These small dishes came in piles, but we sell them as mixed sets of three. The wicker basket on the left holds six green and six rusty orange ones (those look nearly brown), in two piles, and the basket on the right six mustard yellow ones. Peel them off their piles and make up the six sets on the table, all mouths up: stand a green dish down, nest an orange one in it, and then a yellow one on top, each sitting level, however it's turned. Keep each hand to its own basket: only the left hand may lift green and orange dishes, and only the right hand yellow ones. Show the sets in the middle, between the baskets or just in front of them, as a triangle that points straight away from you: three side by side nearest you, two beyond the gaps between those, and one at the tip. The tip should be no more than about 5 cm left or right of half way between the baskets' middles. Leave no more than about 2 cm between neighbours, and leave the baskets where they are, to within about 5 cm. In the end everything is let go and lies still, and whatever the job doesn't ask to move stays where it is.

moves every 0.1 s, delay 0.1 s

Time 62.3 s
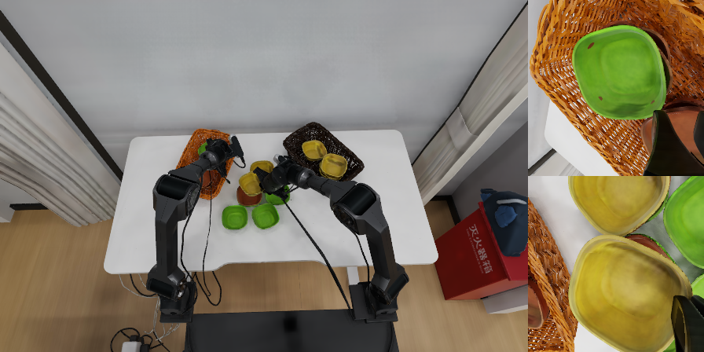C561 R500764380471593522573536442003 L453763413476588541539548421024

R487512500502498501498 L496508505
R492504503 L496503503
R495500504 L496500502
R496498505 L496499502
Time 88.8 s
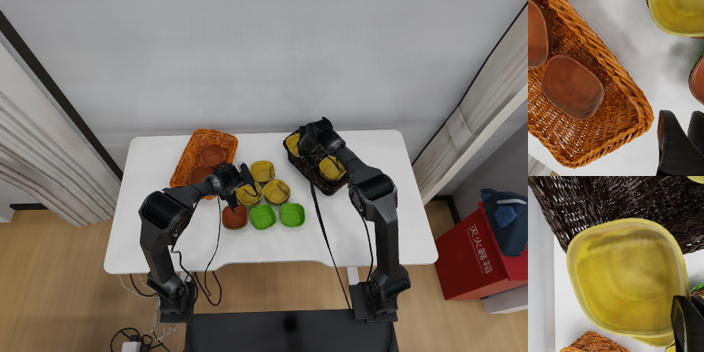C561 R533747407487595528522530407003 L464758378480594527545533417016

R447502447505480500498 L481498545497509496500
R448506448505480500498 L483500546498509496500
R449510449506480500498 L484503547498508496500
R450512450505480501498 L484506546498508497500
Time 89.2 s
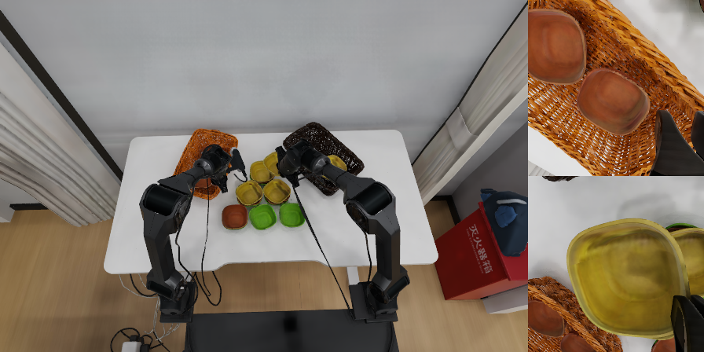C561 R515750388481595526543532415003 L457758392485596525538529412020

R450515451505481501498 L485510545498507497500
R450517452505482501498 L486513543498507497500
R451520452505483501498 L489516537498506497505
R452525452504484500498 L491518532498505498505
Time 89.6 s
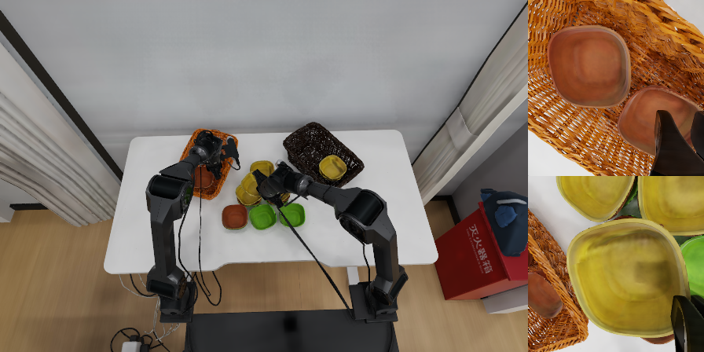C561 R497755371474593526560536429003 L453763407489596524531526409021

R458528457503487499498 L494517523498504498500
R464528462502490499498 L496516517499502498500
R475524474502494500498 L497512511
R483519484502497501498 L498509508
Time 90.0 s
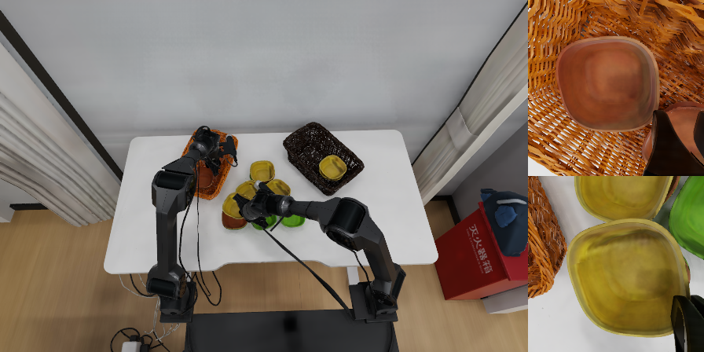C561 R484765356472593524571537439003 L451770414491597522528523407024

R491510495 L498504506
R496504500 L499499507
L499496507
L499495507
